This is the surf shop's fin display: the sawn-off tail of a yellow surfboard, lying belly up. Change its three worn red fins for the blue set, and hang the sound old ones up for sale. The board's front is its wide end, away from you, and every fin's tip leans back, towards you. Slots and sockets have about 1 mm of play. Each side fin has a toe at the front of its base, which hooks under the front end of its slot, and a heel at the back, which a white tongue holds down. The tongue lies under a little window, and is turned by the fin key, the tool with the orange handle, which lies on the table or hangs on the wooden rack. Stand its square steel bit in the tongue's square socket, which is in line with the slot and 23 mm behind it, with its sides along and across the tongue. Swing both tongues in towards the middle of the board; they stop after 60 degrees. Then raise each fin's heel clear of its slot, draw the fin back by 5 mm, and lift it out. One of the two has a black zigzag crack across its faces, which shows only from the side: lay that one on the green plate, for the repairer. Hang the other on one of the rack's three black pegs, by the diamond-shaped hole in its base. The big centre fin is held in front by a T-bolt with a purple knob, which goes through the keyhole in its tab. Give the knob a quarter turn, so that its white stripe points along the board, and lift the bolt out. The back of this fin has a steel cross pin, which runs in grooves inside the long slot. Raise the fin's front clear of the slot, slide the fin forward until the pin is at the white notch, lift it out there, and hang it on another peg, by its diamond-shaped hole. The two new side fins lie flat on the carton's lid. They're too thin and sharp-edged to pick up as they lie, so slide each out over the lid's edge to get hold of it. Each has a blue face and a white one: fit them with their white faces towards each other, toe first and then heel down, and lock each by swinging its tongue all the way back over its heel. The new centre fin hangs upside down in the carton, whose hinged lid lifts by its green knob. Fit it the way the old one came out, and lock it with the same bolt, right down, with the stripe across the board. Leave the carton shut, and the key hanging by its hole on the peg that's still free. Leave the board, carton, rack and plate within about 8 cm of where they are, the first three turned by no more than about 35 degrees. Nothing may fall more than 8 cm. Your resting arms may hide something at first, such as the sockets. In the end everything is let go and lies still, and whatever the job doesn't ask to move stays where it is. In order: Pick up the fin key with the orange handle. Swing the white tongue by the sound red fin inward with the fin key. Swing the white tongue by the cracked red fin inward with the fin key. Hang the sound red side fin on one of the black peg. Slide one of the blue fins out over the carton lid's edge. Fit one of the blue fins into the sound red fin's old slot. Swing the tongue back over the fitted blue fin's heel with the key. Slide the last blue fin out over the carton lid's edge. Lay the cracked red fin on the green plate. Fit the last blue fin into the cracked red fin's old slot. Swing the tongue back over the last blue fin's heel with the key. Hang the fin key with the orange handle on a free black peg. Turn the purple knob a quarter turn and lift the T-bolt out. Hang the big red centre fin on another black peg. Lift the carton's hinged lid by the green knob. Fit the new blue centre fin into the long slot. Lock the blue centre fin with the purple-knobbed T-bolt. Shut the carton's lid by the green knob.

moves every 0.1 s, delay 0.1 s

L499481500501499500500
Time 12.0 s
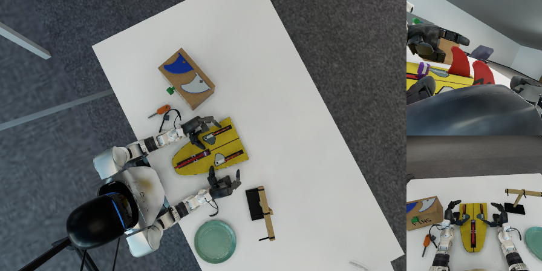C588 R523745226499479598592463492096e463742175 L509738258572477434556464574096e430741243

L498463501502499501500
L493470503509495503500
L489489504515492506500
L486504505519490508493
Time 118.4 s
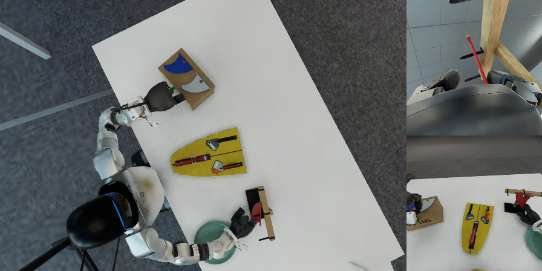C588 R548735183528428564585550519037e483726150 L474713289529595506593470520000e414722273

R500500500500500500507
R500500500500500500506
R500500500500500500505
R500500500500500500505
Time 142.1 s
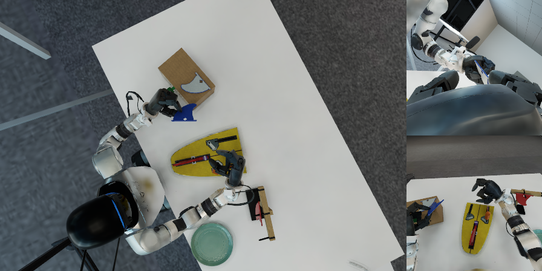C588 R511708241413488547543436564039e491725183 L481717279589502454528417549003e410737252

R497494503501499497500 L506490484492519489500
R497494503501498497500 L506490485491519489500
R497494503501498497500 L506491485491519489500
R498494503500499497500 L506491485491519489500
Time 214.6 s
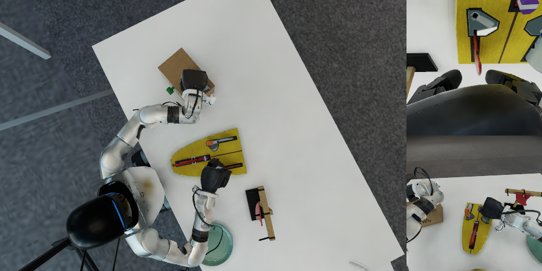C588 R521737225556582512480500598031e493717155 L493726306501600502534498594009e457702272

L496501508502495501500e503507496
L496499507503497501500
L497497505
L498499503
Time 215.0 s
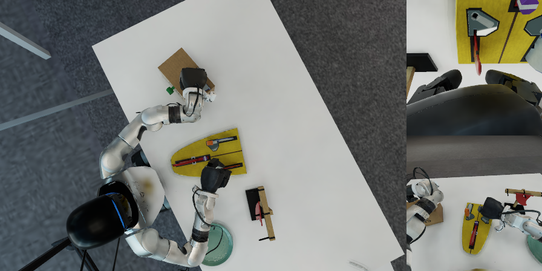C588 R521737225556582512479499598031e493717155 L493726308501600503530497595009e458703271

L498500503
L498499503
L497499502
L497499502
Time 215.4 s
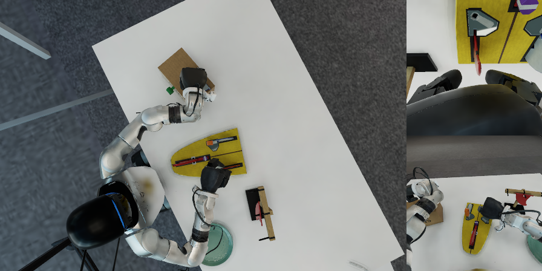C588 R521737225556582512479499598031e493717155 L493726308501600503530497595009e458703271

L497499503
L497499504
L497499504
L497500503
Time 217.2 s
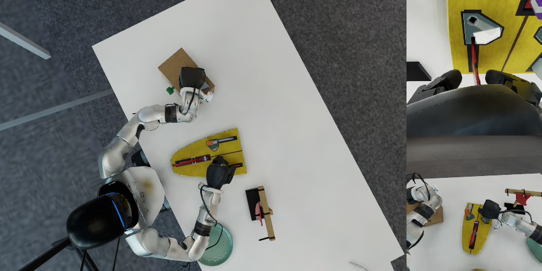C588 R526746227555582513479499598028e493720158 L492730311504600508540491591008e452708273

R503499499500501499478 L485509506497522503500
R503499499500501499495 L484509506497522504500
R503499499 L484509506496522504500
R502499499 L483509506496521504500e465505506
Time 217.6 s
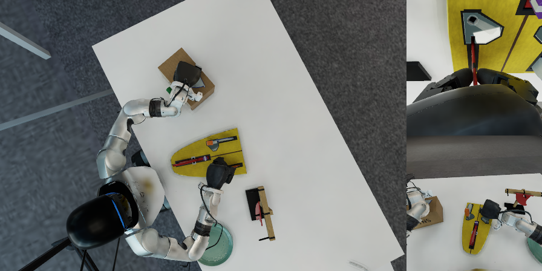C588 R526746227555582513479499598003e493720158 L487730314505600508563491577007e440710279

R502499499 L483509505496521503500e466504504
R502499499 L482508506496521503500
R502499499 L480509506496521504500
R502499499 L480509505496521504500
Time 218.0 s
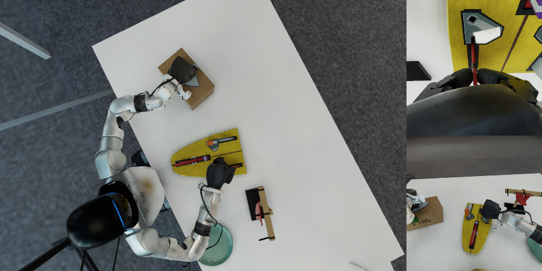C588 R526746227555582513479499598003e493720158 L483730317506600508581491558007e428709281

L480509504496521504500
L479509504495521504500
L479509504495519504500
L479510503496516504500
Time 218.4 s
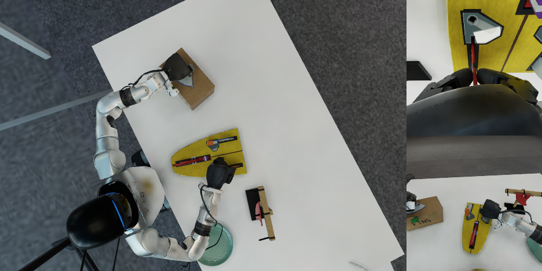C588 R526746227556582513479499598003e493720158 L479730319507600506594492534007e420706281

L481510502496513504500
L485509501497507504500
L485510501496506504500
L484510502497506504500
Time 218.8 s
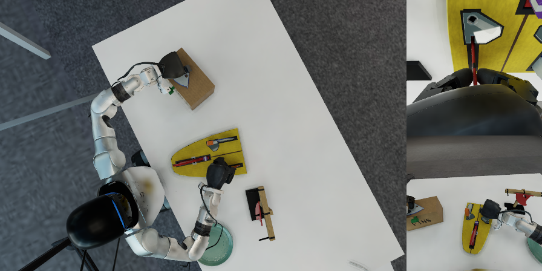C588 R526746227556582513479499598003e493720158 L476730320508600504598492519007e417703281

L481510503497508505500
L481510503497508505500
L483510503497505506500
L486510502498502505500
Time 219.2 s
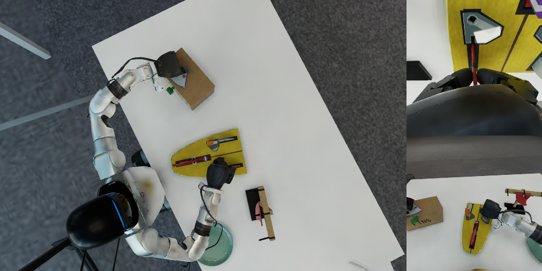C588 R527746227556582513479499598003e493720158 L473730320509600503599491507007e416702281

L488510502498499506500
L489509501498498505500
L489510502498498506500
L489509501498498505500
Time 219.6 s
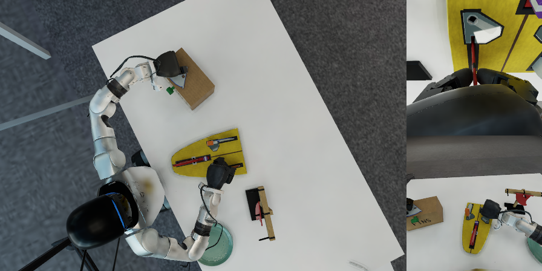C588 R527746227556582513479499598003e493720158 L473730320509600502599491505007e416701281

L489510502498498506500
L489509501498498505500
L489510501498497506500
L490509501498497505500
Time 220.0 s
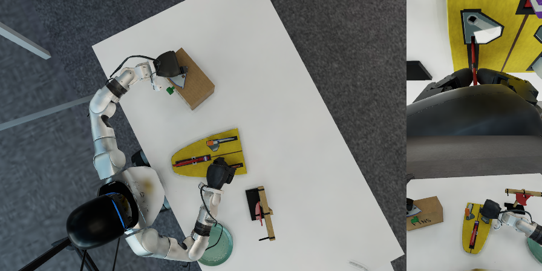C588 R527746227556582513479499598003e493720158 L473730320509600502599491505007e416701281

L489510502498497505500
L489510502498497505500
L489509502498497505500
L489509502498498505500
R502499501499500504500 L485509504498499505500
R505497501498500508500 L481509505498500505500
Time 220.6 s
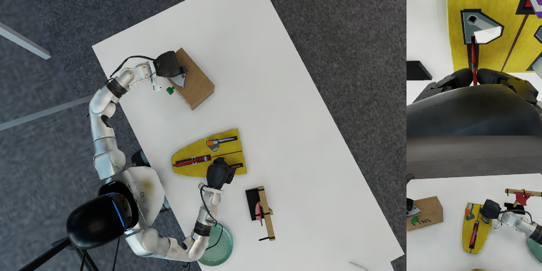C588 R527746227556582512479499598003e493719159 L473730320509600502599491504007e416701281

R506496501498500511500 L478509506498501506500
R505495502499499512500 L477509507498501506500
R504495502499500512500 L476509507498501506500
R504495502499500512500 L476509506499502506500
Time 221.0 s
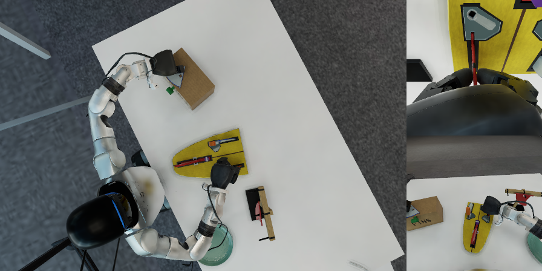C588 R529745227547588509480500598003e495717160 L469730321509600501600491500007e416700281

R499496502499500509500 L475509505499502506500
R494498502500499506500 L476509504499502506500
R492495502501499503500 L476509504499503506500
R491493502501498502500 L476508503499503506500
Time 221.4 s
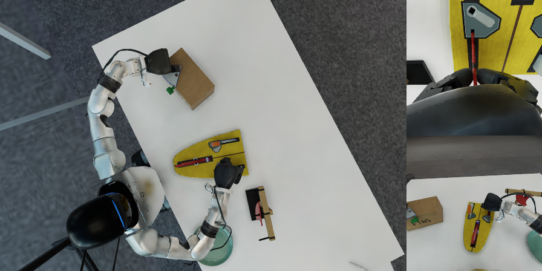C588 R530743226540591507482501598003e497715161 L465730322509600501599491495007e416699282

R492489503501498502500 L479509502499502506500
R493485504502498502500 L483508501499500506500
R494480505502498502500 L487508501499498506500
R494476505502497501500 L488508502498498506500
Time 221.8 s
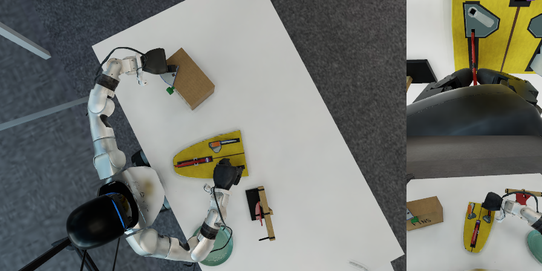C588 R529741226539592506482502598003e497713160 L462730323509600501599491491007e416698282

R492475498500498501500 L489508502498497505500
R490475492498498500500 L489509501498497505500
R488480480494499499500 L490508501499498505500
R486487472491499499500 L489508502499497505500
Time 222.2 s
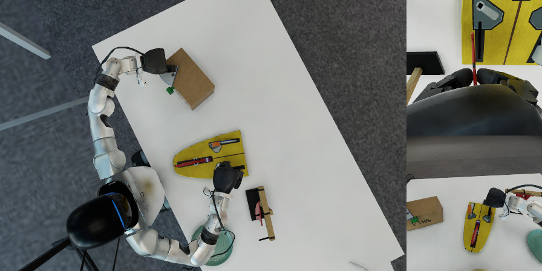C588 R529733222540591502484505598003e497709157 L462730323509600501599491491007e416698282

R485491466489499499500 L489509501498497505500
R487497480493498501500 L490508501498498505500
R487500479492499501500 L489508502498497506500
R486502473491500500500 L490508501498498505500
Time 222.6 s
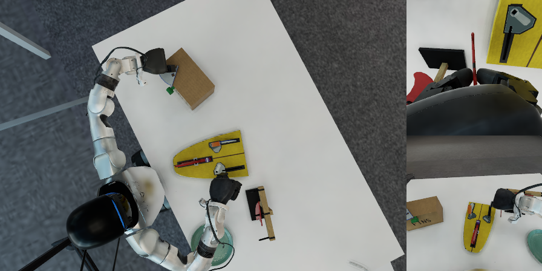C588 R527730212544589491486517597003e496705150 L462730323509600501599492491007e416698282

R485502463488500499500 L490508501499498505500
R488502478493499501500 L490508501499498505500
R488504479492499501500 L490508501499498505500
R488506473491500501500 L489508502499497505500
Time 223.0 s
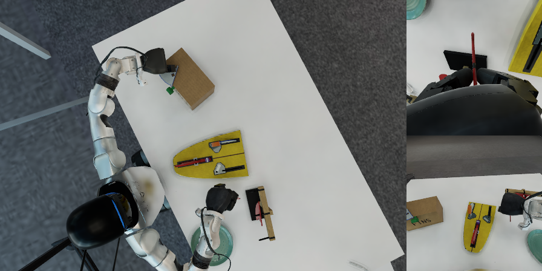C588 R524729200546586478489530595003e491700143 L462730323509600501599492491007e417698282

R486507462487501500500 L489508502499497505500
R489505477492499501500 L491507501498498505500
R489506479493499501500 L491508501498498505500
R488509473492500501500 L491508501498498504500
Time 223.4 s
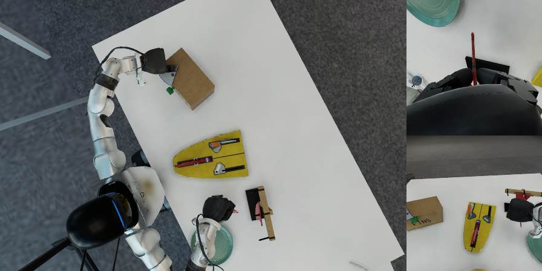C588 R522730189548581466492542590003e485694137 L462730323508600501599492491007e416698282

R487511462488502499500 L492508500499498504500
R491507478492500499500 L492508500499498504500
R492508479493500499500 L492507501499498504500
R491511473491500500500 L492507500498498504500
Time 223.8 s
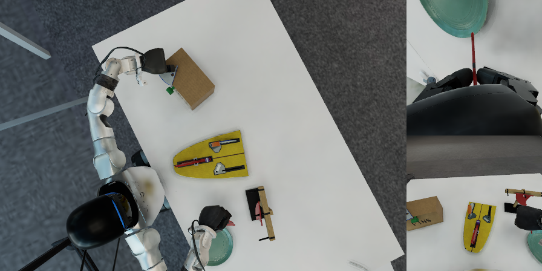C588 R519732179549575456495553585003e479687134 L461730323508600502599492491007e416698282

R490514461488502499500 L492508500498498505500
R492512476492501501500 L493508500498498504500
R491513476492501501500 L492508500498498505500
R489516471491501501500 L493508500498499504500
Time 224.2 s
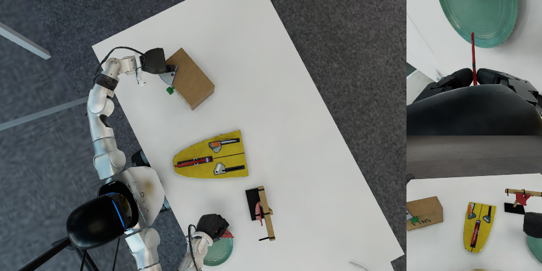C588 R517734169551568447499563578003e474680134 L461730323508600501599492492007e416698282

R488518462488503500500 L493508500498499504500
R490516473492502501500 L492508500499499504500
R491515478494502502500 L492508500499498504500
R491515479494502502500 L493507501499498504500
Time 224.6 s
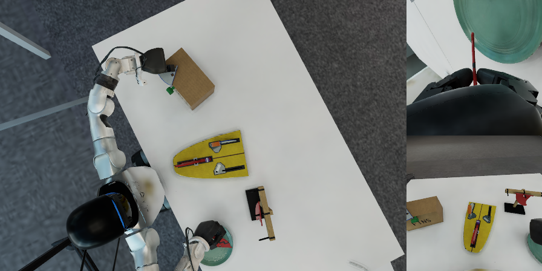C588 R516737159552560439502571571003e471676135 L461730323508600501599492491007e416698282

R491515478493502502500 L493507500498498504500
R491514480494502502500 L492508500498498505500
R492512482495502502500 L493508500498498504500
R492511483495502503500 L492508500498498504500
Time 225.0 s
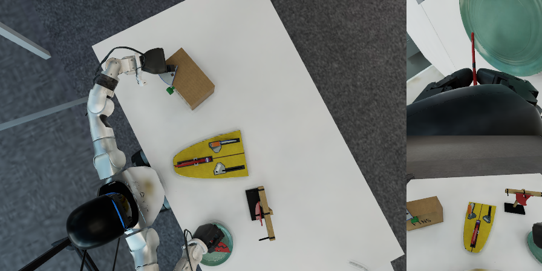C588 R515740154552556435503574567003e471675135 L461730323508600501599492491007e416698282

R492510484496502503500 L492508501498498504500
R492510485496502503500 L493508500499499504500
R492510485496502503500e498504497 L492508500499499505500
R492510485496502503500e498505496 L493507500499499504500
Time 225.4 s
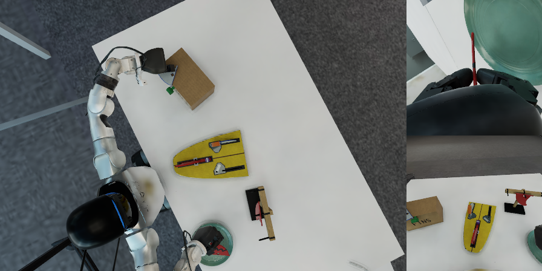C588 R514741151553553433505576564003e471675135 L461730323508600501599492492007e416698282

R491510488496502504500 L492508501499498505500
R490511489497503505500 L492508501499498505500
R493508494498502504500 L492508501499498505500
R494507495499501504500 L492508501498498505500
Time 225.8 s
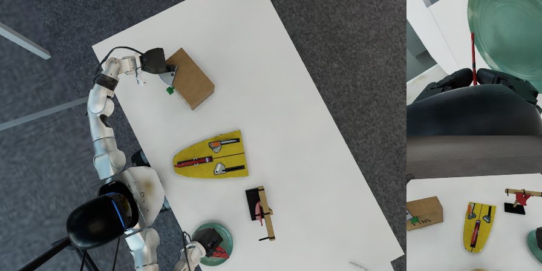C588 R513742149552551432505578562003e470676134 L461730323508600501599492491007e416698282

R495506496499501503500 L492508501498498504500
R495506496500501503500 L492508500498498504500
R495506496499501503500 L493508500499498504500
R495506496500501503500 L493507500499498504500
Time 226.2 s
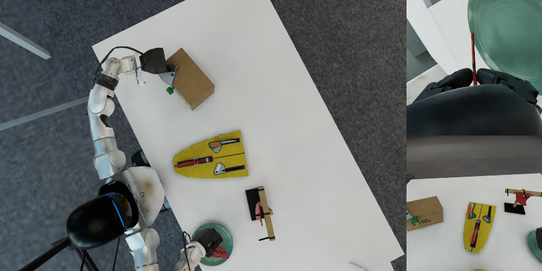C588 R513742149552551431505578562003e470676134 L461730323508600501599492491007e416698282

R495506496499501503500 L492507501499498504500
R495505496499501503500 L492508501498498504500
R495505495499501503500 L492508501498498504500
R495505496499501503500 L492508500498499505500
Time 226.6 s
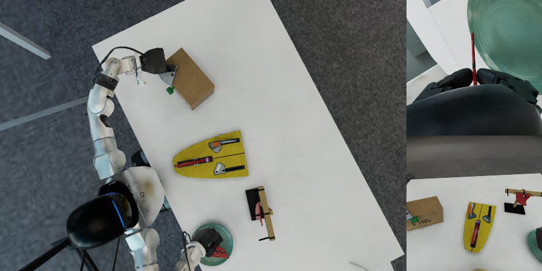C588 R513742149552551432505578562003e470676134 L461730323508600501599492492007e416698282

R495505496499501503500 L493508500499499505500
R495505495499501503500 L493508500499498504500
R495505496500501503500 L493508500499498504500
R495505496499501503500 L493507501499498504500
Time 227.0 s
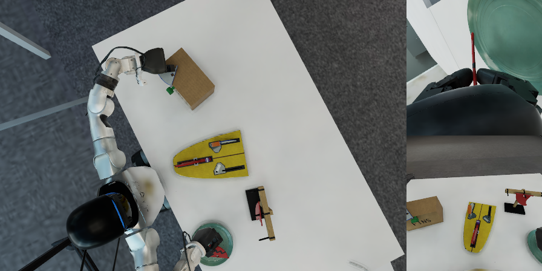C588 R513742149552551432505578562003e470676134 L461730323508600501599492491007e416698282

R495505495499501503500 L493508500498498504500
R495505495499501503500 L493508500498498504500
R495505495499501503500 L493508500498498504500
R495505495499502503500 L492508500498498504500
R495505495499502503500 L493508500498498504500
R495505495499502503500 L493508500498498504500
R494512495499501503500 L492508500498499504500
R494517495499501503500 L491507500498499504500
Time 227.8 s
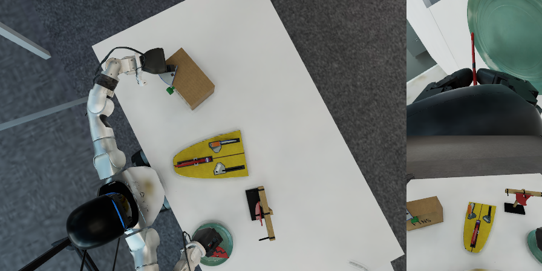C588 R513742149552552432505578562003e471676134 L461730323508600501599492492007e416698282

R495515495 L491508500498499504500
R495514494 L491508500499498504500
R494514494 L490507500499498505500
R493516495499501503500 L490506500499498504500
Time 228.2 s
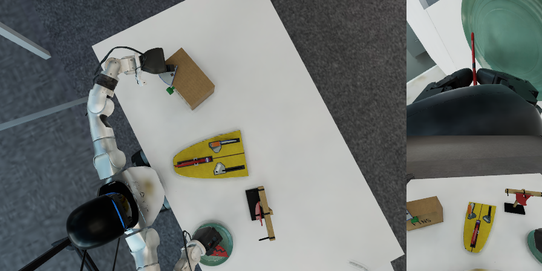C588 R513746149552552432505578562003e472679133 L461730323509600501599491492007e416698282

R494513495499501503500 L490507500498499505500
R494512496499501503500 L490507500498499504500
R494511495499501503500 L489508500498498505500
R493512496499501503500 L491507500499498504500
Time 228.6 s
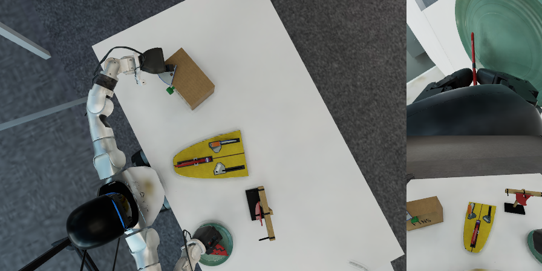C588 R513748149551552432505578563003e473682133 L460730323508600501599492492007e416697282

R494512495499501503500 L491506500499498504500
R494511496499500503500 L492507500499499505500
R494508495499500503500 L492507500498499505500
R493507496499500503500 L491507500498499505500
